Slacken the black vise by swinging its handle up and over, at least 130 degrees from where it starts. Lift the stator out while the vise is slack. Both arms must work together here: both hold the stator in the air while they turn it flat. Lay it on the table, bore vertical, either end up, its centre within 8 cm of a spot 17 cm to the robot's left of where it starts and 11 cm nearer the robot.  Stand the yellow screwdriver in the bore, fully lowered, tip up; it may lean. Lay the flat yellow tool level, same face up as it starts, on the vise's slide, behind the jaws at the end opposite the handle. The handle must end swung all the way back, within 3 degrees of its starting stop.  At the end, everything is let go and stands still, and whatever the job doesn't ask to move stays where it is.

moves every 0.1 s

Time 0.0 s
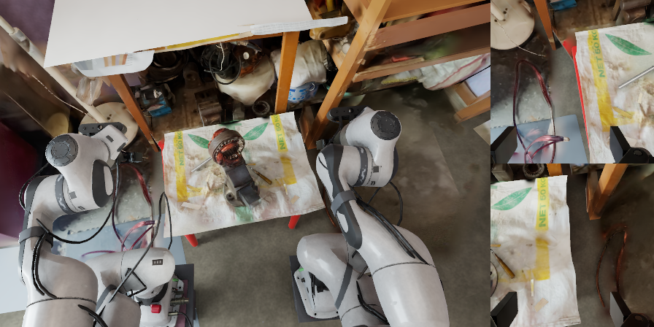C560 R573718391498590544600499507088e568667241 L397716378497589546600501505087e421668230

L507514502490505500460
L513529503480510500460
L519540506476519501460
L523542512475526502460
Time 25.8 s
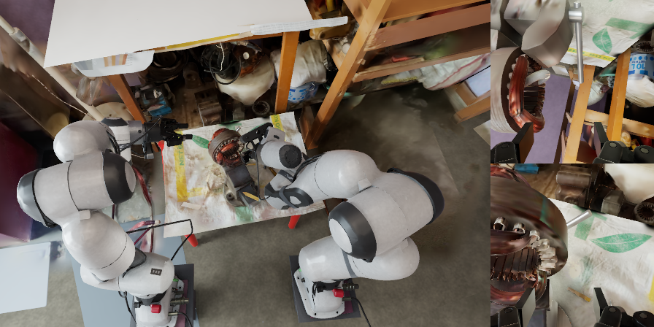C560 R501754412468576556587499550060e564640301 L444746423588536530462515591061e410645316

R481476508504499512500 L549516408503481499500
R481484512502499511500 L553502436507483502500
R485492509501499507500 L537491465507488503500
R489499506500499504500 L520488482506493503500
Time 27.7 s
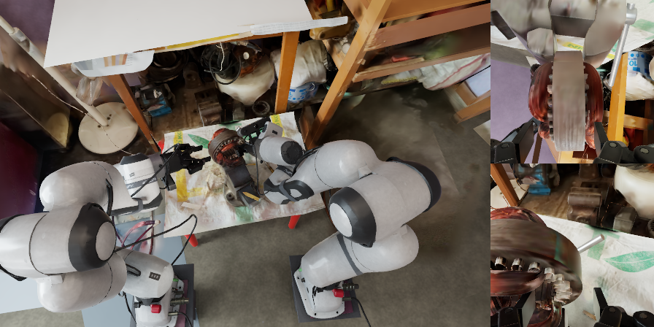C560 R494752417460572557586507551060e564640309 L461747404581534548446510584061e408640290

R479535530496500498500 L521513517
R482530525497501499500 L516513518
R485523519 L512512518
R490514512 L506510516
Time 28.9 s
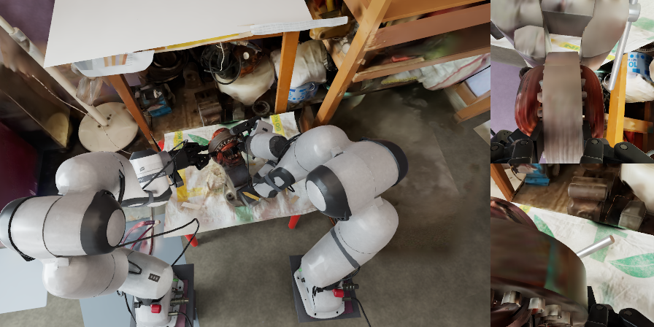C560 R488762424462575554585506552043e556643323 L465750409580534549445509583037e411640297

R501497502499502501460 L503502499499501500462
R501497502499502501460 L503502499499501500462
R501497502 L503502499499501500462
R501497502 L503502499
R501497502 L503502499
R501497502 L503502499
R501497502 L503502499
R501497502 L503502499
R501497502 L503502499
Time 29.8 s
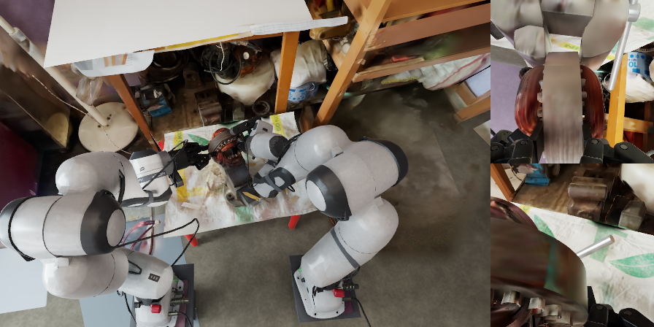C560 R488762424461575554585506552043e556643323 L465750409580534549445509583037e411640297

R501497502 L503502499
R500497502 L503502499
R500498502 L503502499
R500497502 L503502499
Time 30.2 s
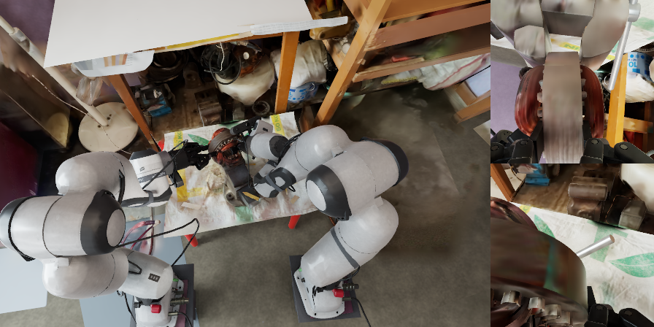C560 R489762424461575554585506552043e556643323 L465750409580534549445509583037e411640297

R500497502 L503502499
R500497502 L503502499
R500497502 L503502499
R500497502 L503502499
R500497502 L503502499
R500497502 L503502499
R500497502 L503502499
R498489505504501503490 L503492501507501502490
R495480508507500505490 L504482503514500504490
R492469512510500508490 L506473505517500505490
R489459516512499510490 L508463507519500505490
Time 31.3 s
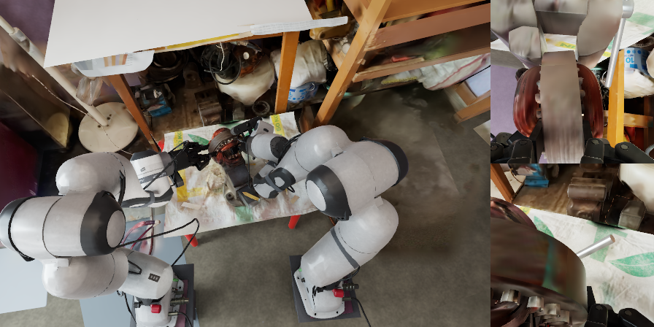C560 R489762424461574555586508551042e556643323 L465750409579534551445502584038e411640297

R486450520514499511490 L509455508517500502490
R483440523515499511490 L509447510516501499490
R481432526516499511490 L510440512515501496490
R479423530518499512490 L511433514516501493490
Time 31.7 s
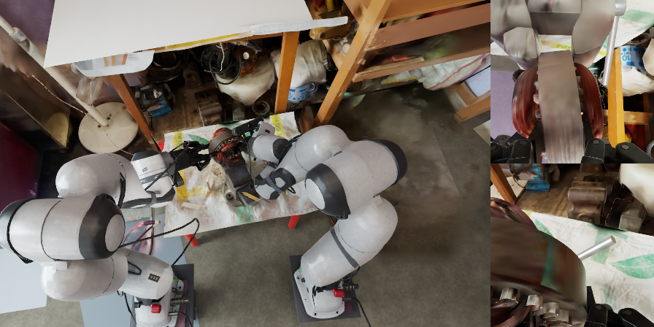C560 R489761424459572556586509551042e556644324 L466750409578535552445498584039e411640295

R479417529516499511490 L510428515514501493490
R479412529515499510490 L509423515512501492490
R481410526512499508490 L507422514506501491490
R483407523509499506490 L504420513500500490490
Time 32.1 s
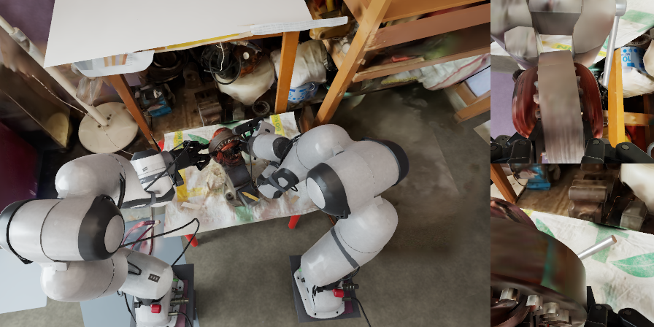C560 R489761424459574554585510551042e556644323 L466749409578536551445500584039e411640295

R483412516507501504490 L498419510497502490490
R482416511506503503490 L491419506496504490490
R500500500500500500490 L500500500500500500490
hold
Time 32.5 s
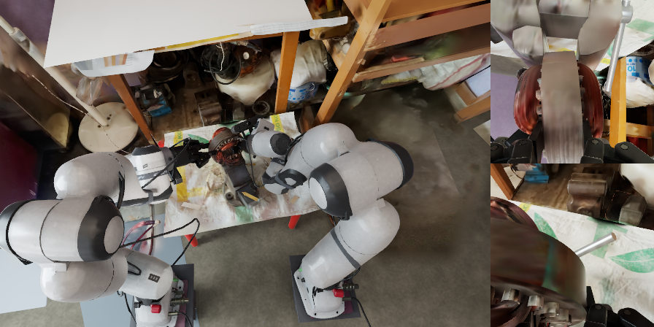C560 R489761423461576552586508551041e557643322 L465749410578540548446505584038e411640295

hold
hold
L501498499
L501498499
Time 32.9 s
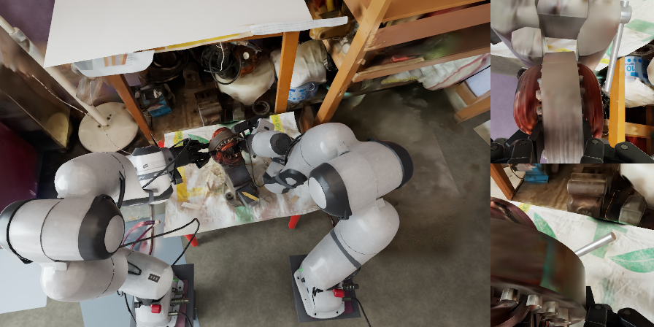C560 R490761424461576552586509551041e557643323 L465749410578540548446505584038e411640295

L501498499
L501498499
L501498499
L501498499
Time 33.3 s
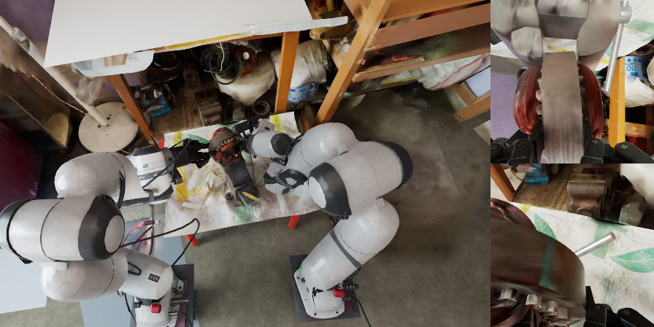C560 R490761424461576552586510550041e557643323 L465749410578540548446505584038e411640295

L501498499
L501498499
R496491503505500501490 L503490500505501501490
R493483507509500502490 L505483501510502502490
R487459514513500505490 L507463508515502501490
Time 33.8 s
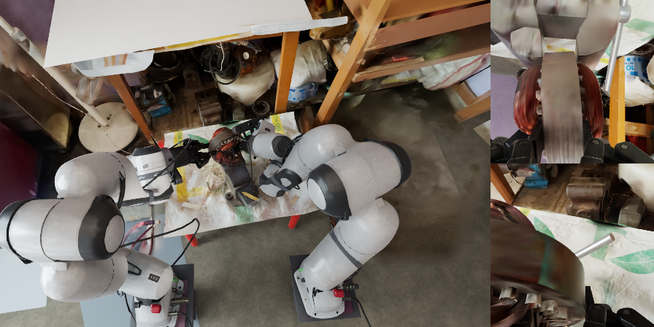C560 R490761424460574555586510549040e556643322 L465749410578539549446503584038e411640295

R480436520516498508490 L508444514520502501490
R476418524518497510490 L510428518519502498490
R472400527521496512490 L511413521519501495490
R469390529522496514490 L511405522519501492490
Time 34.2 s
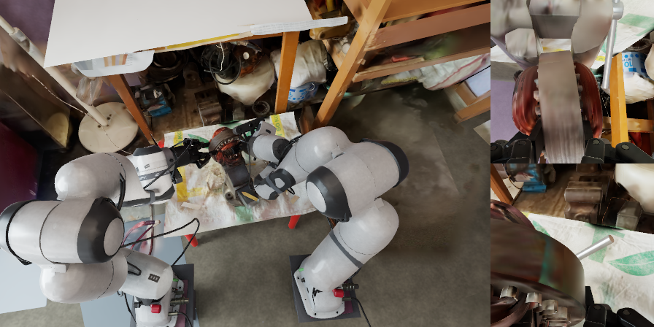C560 R490761424460572556587510548040e556643322 L466749410577540549447497585039e411640294

R467380531524495515490 L512397524519501490490
R467376531524495516490 L512394524519501489490
R466372531525495516490 L512390524519501488490
R467380526523496515490 L512399519517501488490e487502459
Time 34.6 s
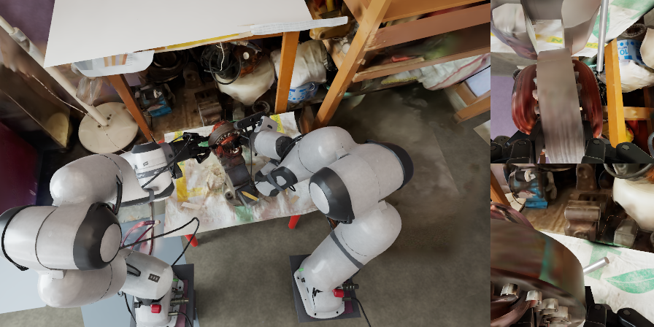C560 R489750429457565562586509550040e558643320 L466739414578535553447492584039e410640291

R466397517518496513490 L510415513515502491490
R474435502508496506490 L506448501505502494490
R481467492501497501490 L503474494496503498490
R489488488495498496490 L498490492489503501490
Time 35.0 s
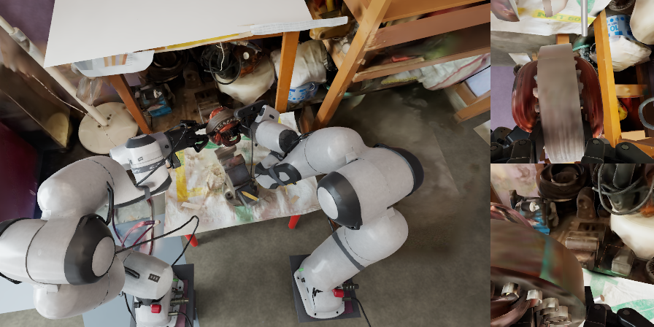C560 R488739433455560566586509550040e561642317 L465728417578531554446489583039e409640285

R496498489492498493490 L494495492486502504490
R497491493495498494490 L495490495490502503490
R498483499500497495490 L497483498496502502490
R499477503503497496490 L498479501
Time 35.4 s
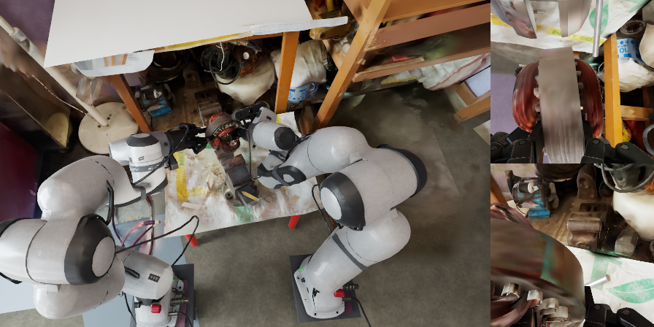C560 R488744430457567561587511549040e562641316 L464731415577540549447498585039e409640285

R499476504504497497490 L498478501
R499476504504497497490 L498478501
R499476504504497497490 L498478501
R498478503504497497490 L498479500
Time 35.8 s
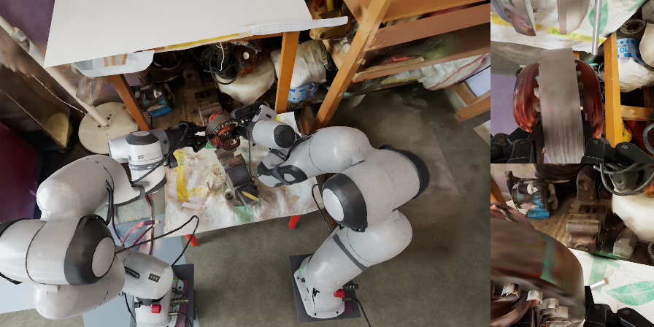C560 R488741431458567561587509549040e563641315 L464729416578540549447498585039e409640285

R498483501503497498490 L499483498
R499491499502498498490 L499491497
R499498498 L499497496
R499504498 L499502496
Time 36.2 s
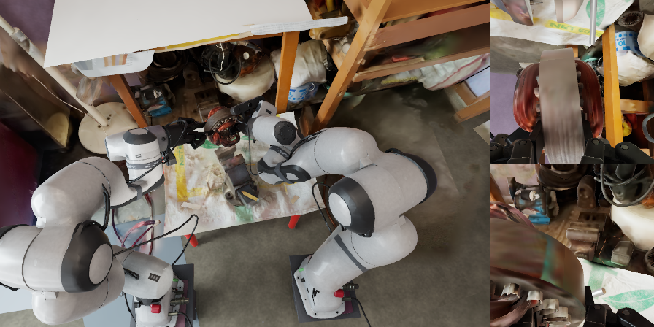C560 R488736431458566562586507551040e565641313 L464725416578539549448496585038e408641282

R499506498 L499504497
R499506498 L500504497
R500505499 L500503498
R500504500
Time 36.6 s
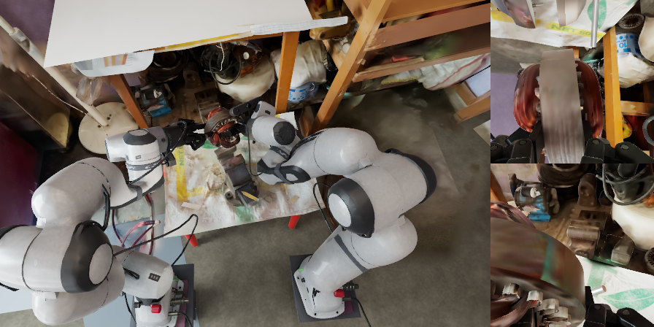C560 R487737431458567562586506551040e565641313 L464726415578539549448497585038e408641282

R500503501
R500502501
R500501502 L501498501
R500501502 L501498501
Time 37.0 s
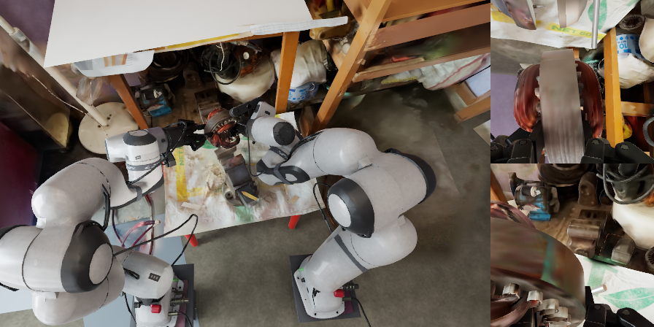C560 R487738430458567562586506551040e565641313 L464726415578539549448497585038e408641282

R500501502 L501498501
R500501502 L501498501
R500501502 L501498501
L501498501
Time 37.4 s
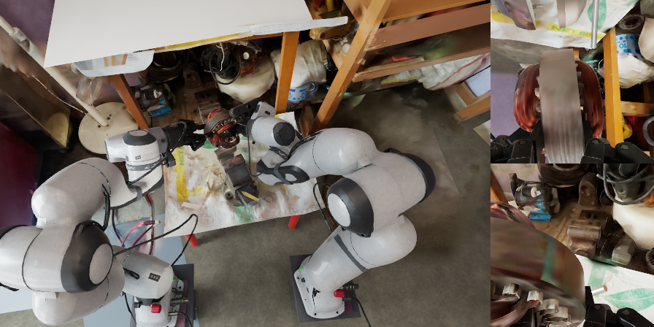C560 R487738431458567562585506552040e565641313 L464726415578539549448496585038e408641282

L502498501
L502498501
L502498501
L502498501
R492503490492504498490 L490499496493503496490
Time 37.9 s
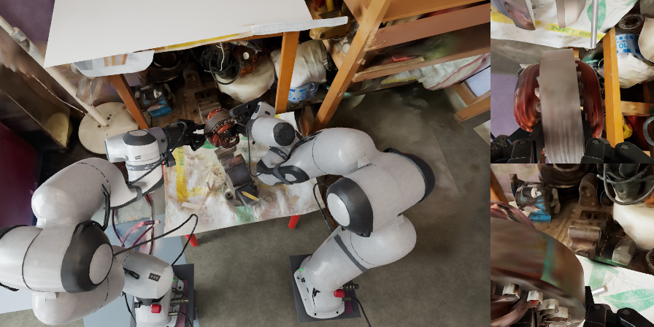C560 R487738430458567562585506551040e565641313 L463726415578539549448496585038e408641283

R482505479485508495490 L477500491485507493490
R474506469478511492490 L467502487478510491490
R470503465475512490490 L461500485475510489490
R470502465474513489490 L462501486474511489490
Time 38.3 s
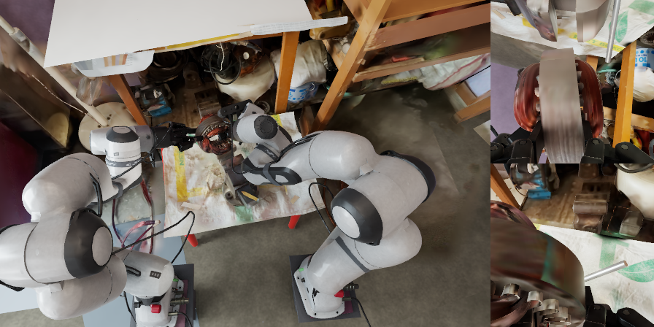C560 R479740422467580551590510543040e565640310 L454728411585540534457516589038e407640286

R472502465474513489490 L464504487473511489490
R471506465472511488490 L464510487471508489490
R469510466470508487490 L463515485469505489490
R465514468469505487490 L460521485467503490490
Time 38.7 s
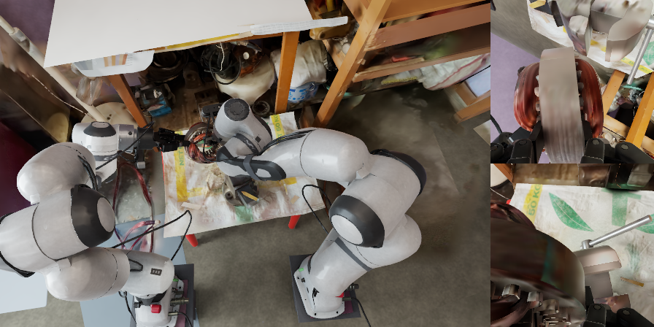C560 R470742410479593529594511532040e561641311 L443730404592537516468543585038e406641296

R462516470469503487490 L457524484466501490490
R460518471468502486490 L455528484466501490490
R460518472468502486490 L456530483465500490490
R462521473468501486490 L458534483465500490490
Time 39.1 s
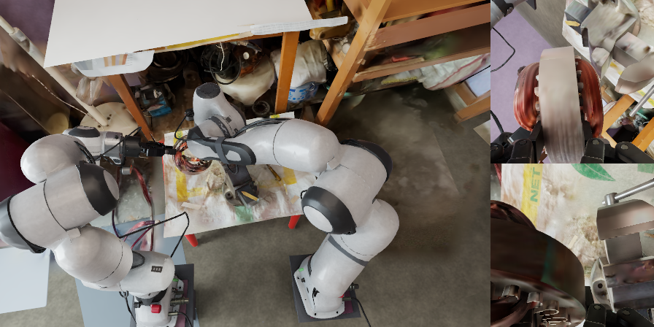C560 R459747399489599499596511528040e548644319 L431736398595530505475569568038e405643310

R464523474469501485490 L460537484465501490490
R467529475471501485490 L463543483467501490490
R469534476473501486490 L466548482469501490490
R472540478474500486490 L469555482470501490490
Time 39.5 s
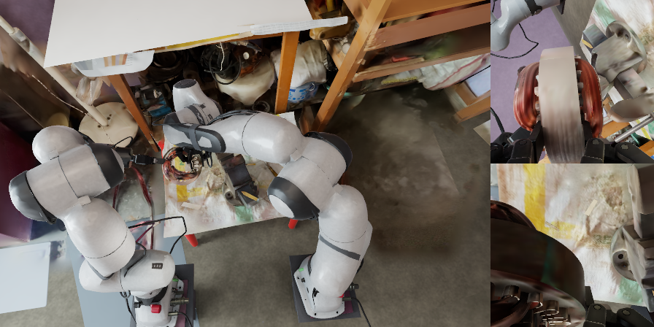C560 R449756392499596474596508526040e532653329 L420748393598521499483586548038e401650327

R474543478475500486490 L472559481471501490490
R476545478475499485490 L474560481471501490490
R476545478475499485490 L475561479471501490490
R477544477474499485490 L476561478471501489490
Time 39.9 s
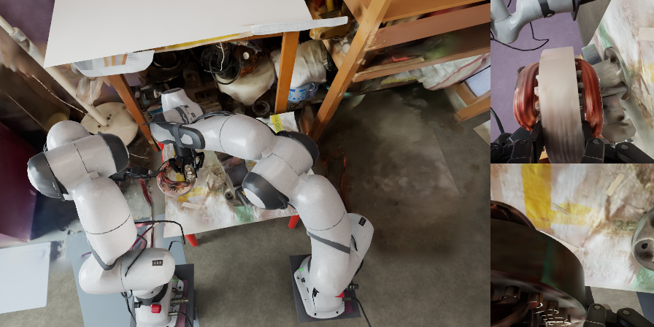C560 R441770386508588454596505527040e518669341 L412765388599512497489596527038e396663344

R477543476474500485490 L476560477471501488490
R485544481481501487490 L484558482477502490490
R492545486487501489490 L492556487483503492490
R499540490492501491490 L499549491488503494490
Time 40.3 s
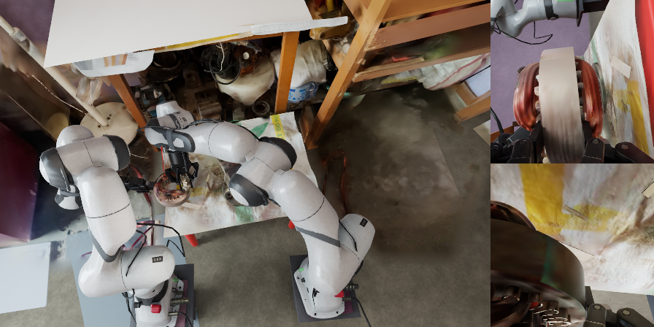C560 R435786383514579441596504527040e510688350 L405783384600507496494599512038e389679356

R504533492495502491490 L504541493491503494490e484541517
R506524492496502492490 L506531493493502495490e486532511
R506518491496501493490 L506524492494501495490
R505509490497501494490 L505514491494501496490
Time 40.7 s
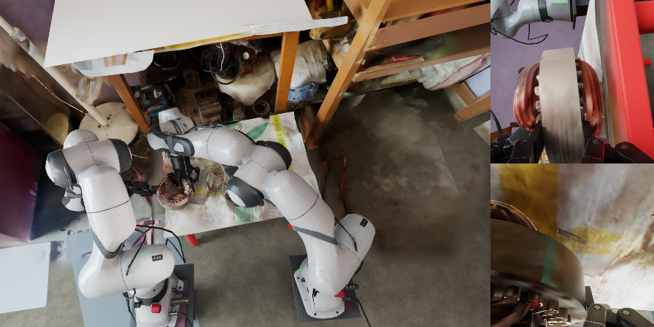C560 R436795384515578439596502527040e508695352 L406793385600505495495599510038e386688360

R504502489497501494490 L504507490494501496490
R505498489497501494490 L505503489495501496490
R505496488497501494490 L505501489494500496490
R506495488497501494490 L506501488494500496490
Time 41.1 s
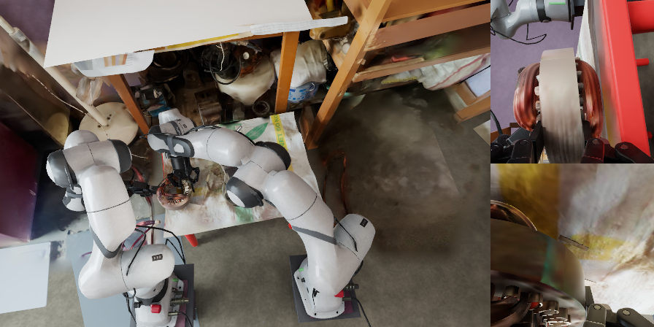C560 R435797384515578440596503527040e507696352 L405794386600505495495599510038e385690360

R506495487497501494490 L506501488494500496490
R506495488497501494490 L506500488494501496490
R506495490497501495490 L506500490495500497490
R504496494499500496490 L504499494496500498490
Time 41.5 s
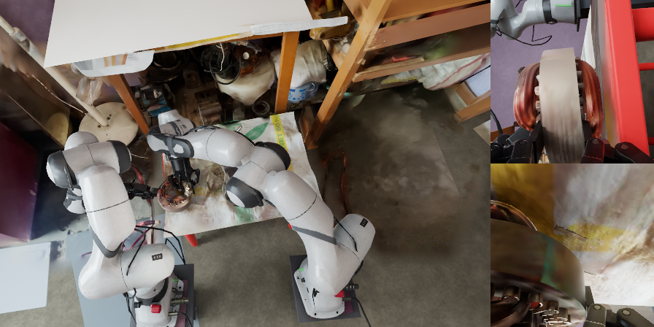C560 R436796381517576437597500526040e507697352 L406794383600501494499600507038e384691360

R502498498 L502499497
hold
hold
hold
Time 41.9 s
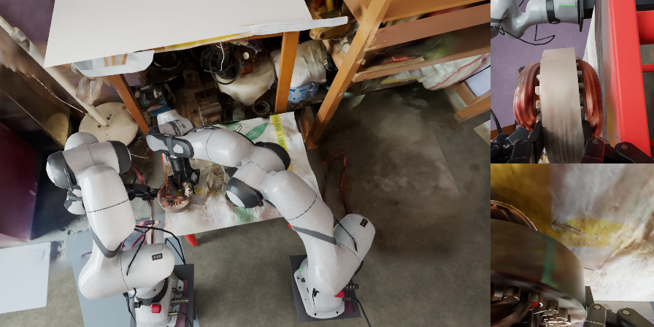C560 R437795381518575437597498526040e507697352 L407794383600500494500600505038e384691360

hold
hold
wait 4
R500509501 L500508500
R501518501 L501516500
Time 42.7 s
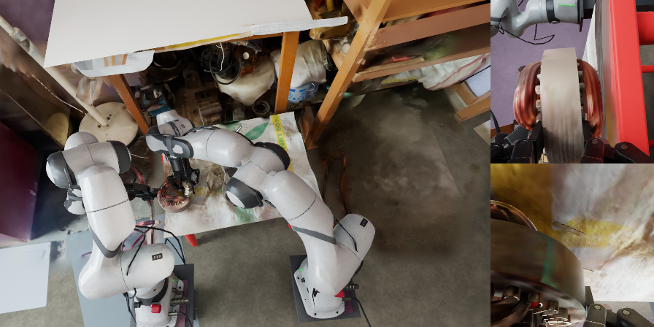C560 R437795381519576437596498526040e507697352 L407795383600501494499600504038e384691360

R501523500 L501522500
R501526500 L501525500
R500525501 L500524501
R499522502 L499521502
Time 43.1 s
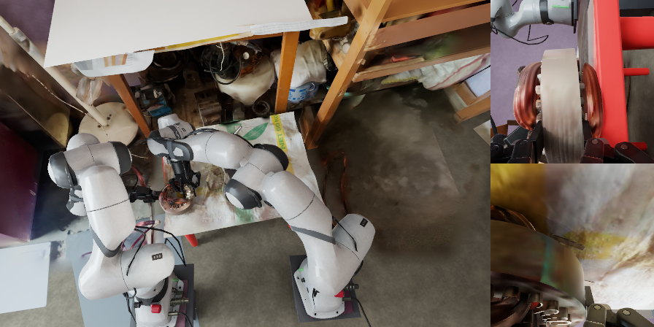C560 R437801380520575437596497527040e506700353 L407800382600503494497600503038e384694361

R499520504 L498519503502500499490
R499520505 L498519503
R499519505 L498519503503500500490
R500519505 L498519502
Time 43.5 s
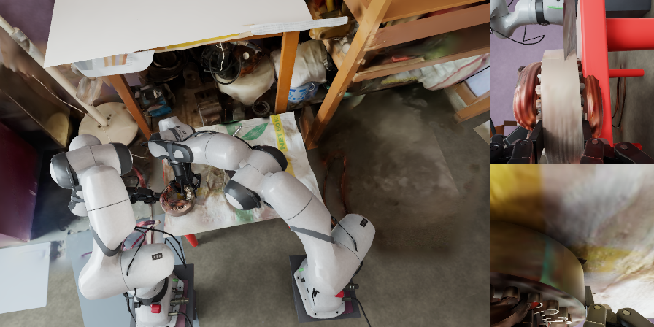C560 R437804380520575437596497526040e506702353 L407803382600504493496600502038e383696362

R500515505502500501520 L498515502503500500536
R500514505502500501520 L498514502503500500536
R500513505502500501520 L497513502503500500536
R501513504501500501514 L496514502503500500530
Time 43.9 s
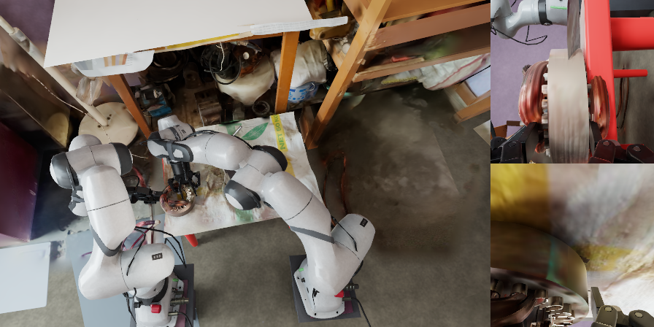C560 R436803381519576438597497525057e506702353 L408802382600502493498600502057e383696362

R505513501500499501505 L489518503503499502521
R507511499 L483520503503499502513
R508501499 L473520504503499502500
R508491498 L465520504503500502500
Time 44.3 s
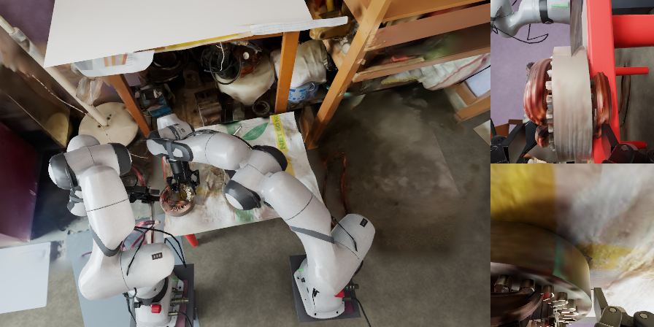C560 R435801382518577438597497525060e506702353 L405801383600502494498600503074e382696361

R509478497 L463513502
R510469497 L464508500
R519459493499498500469 L473495510500501501460
R528453490498498500469 L481484520500501501460
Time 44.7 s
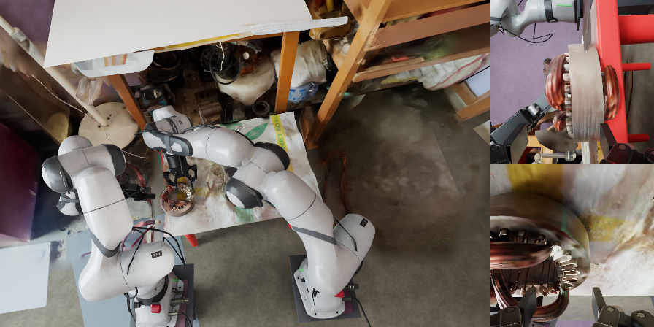C560 R434789382518577439597498525052e508695352 L398796384600500495500600504067e379695360

R548450483499497501472 L500479540506505502460
R566448478500495501482 L515479556512508504469e512492503
R583455479501493501491 L534485562517509505478e520492506
R593462482501491502500 L548491562519510505488
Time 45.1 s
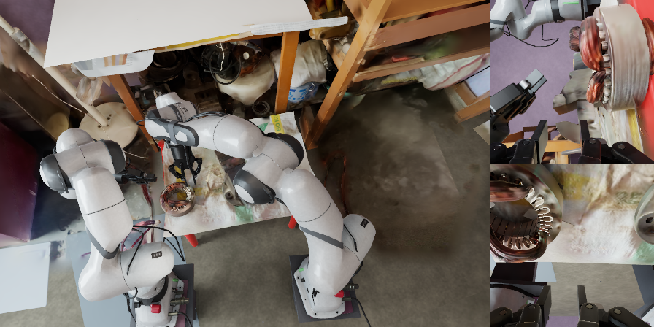C560 R445769381519578440596497527029e515677347 L403783398599501488501599515032e382689359

R599479491502491503500 L557498560520509505500
R601493500502491504500 L561502558520508505500
R602507510503491505500 L562504558521508505500
R602516516503491505500 L562505559522508505500
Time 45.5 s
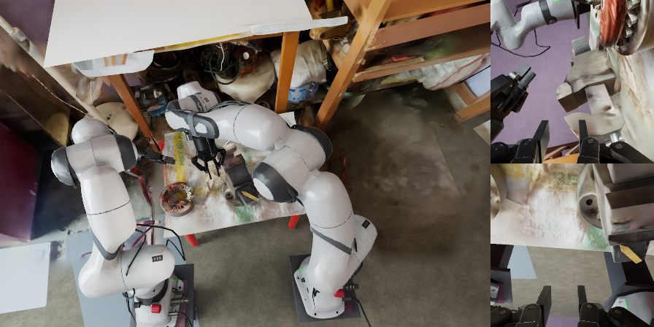C560 R471760385522579443595497532029e528662342 L423775413597506477502595532032e392685360

R601519520503490505500 L561506559523508505500
R599520521503490505500 L562507559523507504500
R594521522504490506500 L564509556524507504500
R590523523504489506500 L566510554524507503500
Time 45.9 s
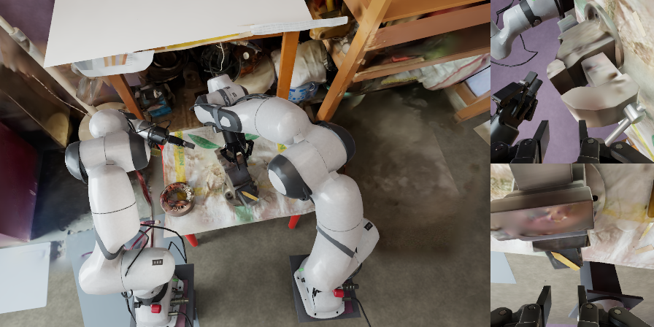C560 R497761396524582447593497537029e537656340 L444769427594514469503587549032e401684362

R583531527504489506500 L569512551524508503500
R577538530503488505500 L572514550524508503500
R568551535503488505500 L572517548524508502500e526529516
R562560539503488505500 L572520547524508502500e525535517
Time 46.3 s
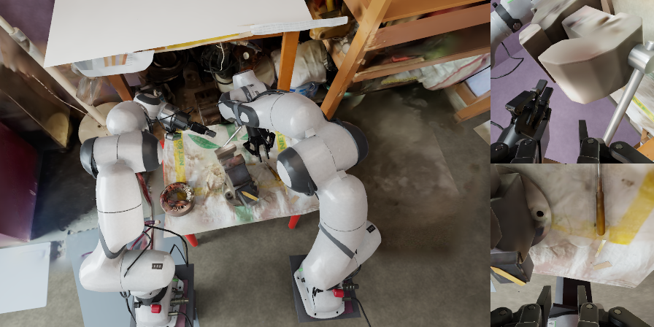C560 R518767408524585452591498542029e543655343 L467763437590523464507576565032e410684363

R554568542503488504500 L559529542521507501500
R550572543502487504500 L546537537519506501500
R534569530501488503500 L525540529514503500500
R519563518501489503500 L509540523510501500500
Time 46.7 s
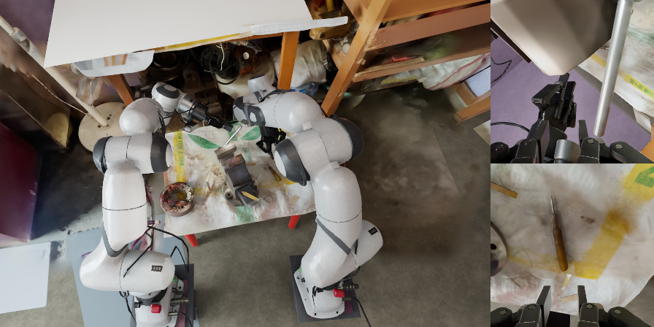C560 R530783420524587456589499546029e542661350 L482763443588528461511567574032e416688365

R509546508500490502500 L499537519507500500500
R505531502500491502500 L496534517506500500500
R505519500500492502500 L496532516505499500500
R506514499500493502500 L497531515505499500500
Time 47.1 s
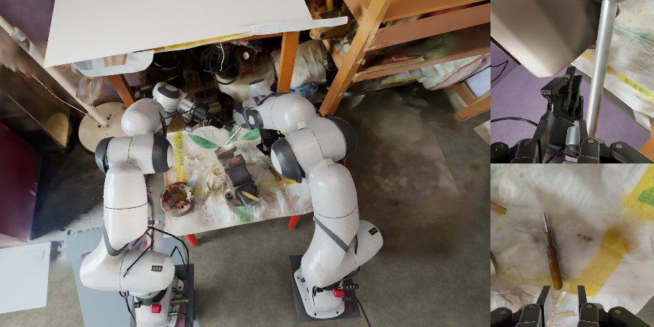C560 R530789421525587457588499548029e541664354 L482765445588530462511565575032e416691366

R507514498500493502500 L498529512504499500500
R508515496499493502500 L499524508
R507514495499494501500 L500516505
R506512495499496501500 L500509503
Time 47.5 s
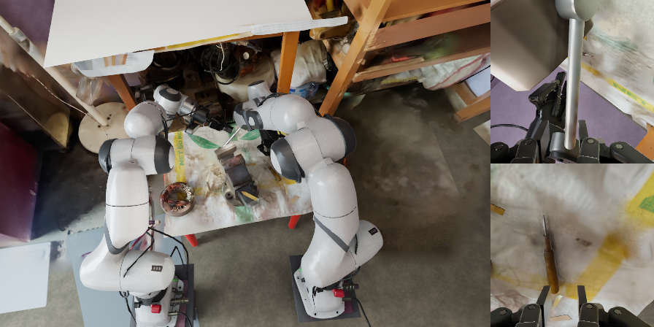C560 R531792422526587458585500552029e540664354 L482772447588531463511563577032e416695368

R504507496 L500502502
R502502497 L501498501
R501498499 L501497499
R501497500 L501497498
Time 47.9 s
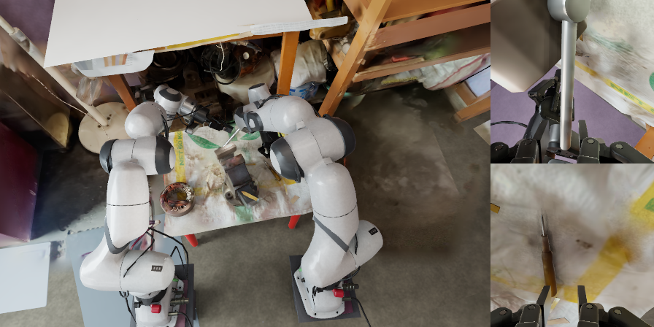C560 R532793421526587458584501554029e540665354 L482773448588531464510562578032e416696368

R501497500 L501498498
R501497500 L501498498
R501497500 L501498498
R500497500 L501498498
R500497499 L501498498
R500498499 L500498498
R500499498 L500498498
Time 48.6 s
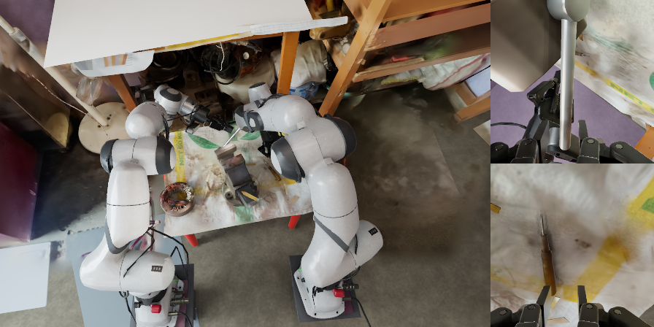C560 R532793421526587459584501554029e541664354 L482773448588531464510562578032e416696368

R500500498 L499498497
L500498497
L500498497
L500498498
